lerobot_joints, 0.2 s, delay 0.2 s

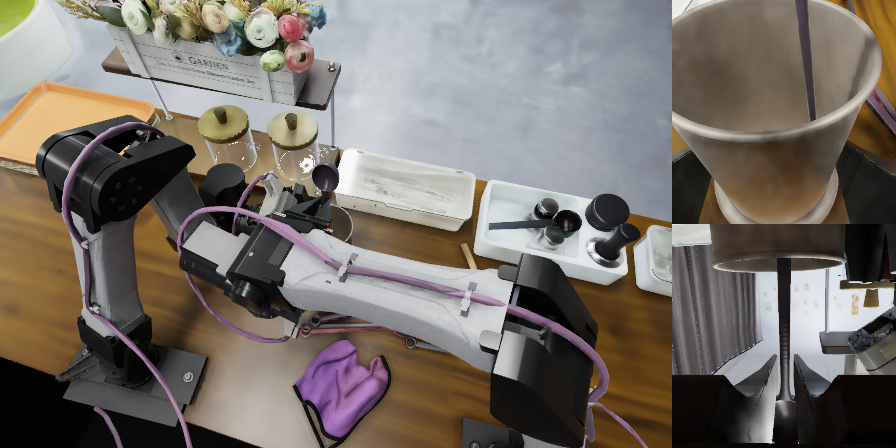R joints 78 116 98 -64 54 -98, 242 59 197, 81 -9 -58, 13 99 2, 12. L joints -19 116 26 79 71 12, 253 58 52, 0 -100 -6, -100 0 -1, 84. Camera -74 -32 694, 51 11 -85, 22 -98 0
{"right_j1.pos": 77.7, "right_j2.pos": 115.8, "right_j3.pos": 98.2, "right_j4.pos": -64.2, "right_j5.pos": 53.9, "right_j6.pos": -98.5, "right_grip.pos": 13, "left_j1.pos": -18.7, "left_j2.pos": 115.8, "left_j3.pos": 25.6, "left_j4.pos": 78.6, "left_j5.pos": 70.9, "left_j6.pos": 11.7, "left_grip.pos": 97}

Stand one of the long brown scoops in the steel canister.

{"right_j1.pos": 77.9, "right_j2.pos": 118.3, "right_j3.pos": 91.8, "right_j4.pos": -58.6, "right_j5.pos": 55.3, "right_j6.pos": -98.5, "right_grip.pos": 0, "left_j1.pos": -18.6, "left_j2.pos": 115.3, "left_j3.pos": 25.7, "left_j4.pos": 76.3, "left_j5.pos": 71.0, "left_j6.pos": 11.6, "left_grip.pos": 76}
